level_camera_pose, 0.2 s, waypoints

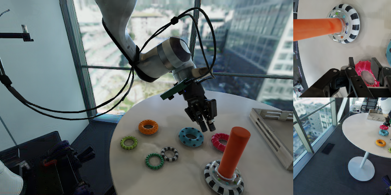R 212 334 398, 34 76 -56, -37 66 66, 33. Camera 432, 0 47 88, 100 0 0
R553584349534576444463566566033

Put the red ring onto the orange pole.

R560586363533572439465569563032
